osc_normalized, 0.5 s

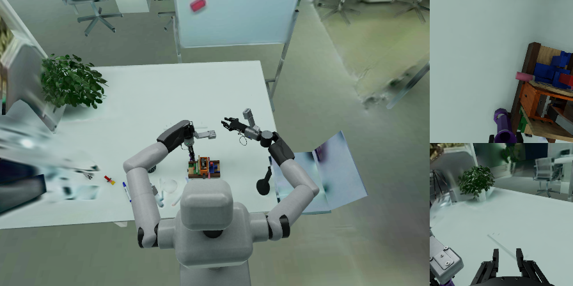R 623 -104 262, 60 79 -15, 77 -61 -16, 26. L 514 99 88, -1 -1 -100, -97 -23 2, 35. Camera -170 4 1345, 51 -3 -86, -6 -100 0

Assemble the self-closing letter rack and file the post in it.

[0.000, 0.000, 0.000, 0.000, 0.000, 0.000, 0.23, 0.006, 0.005, 0.001, 0.007, -0.002, -0.003, 1.00]
